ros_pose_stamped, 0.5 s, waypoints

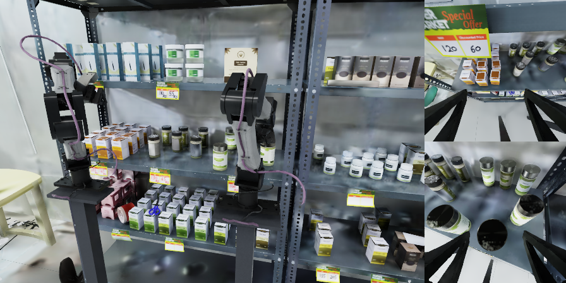R 318 -298 147, 76 27 -59, 33 -94 0, 86. L 192 356 308, 84 1 -54, 0 -100 -2, 90. Camera -730 -366 477, 93 22 -31, 23 -97 0
right_pose: {position: {x: 0.3183, y: -0.2981, z: 0.1467}, orientation: {x: -0.881, y: -0.147, z: -0.444, w: 0.077}}
right_gripper: {position: 0.0863}
left_pose: {position: {x: 0.1918, y: 0.3564, z: 0.3079}, orientation: {x: -0.877, y: 0.007, z: -0.481, w: 0.009}}
left_gripper: {position: 0.0896}

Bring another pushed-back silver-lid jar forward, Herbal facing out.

right_pose: {position: {x: 0.3085, y: -0.3030, z: 0.1446}, orientation: {x: -0.891, y: 0.080, z: -0.445, w: -0.042}}
right_gripper: {position: 0.0871}
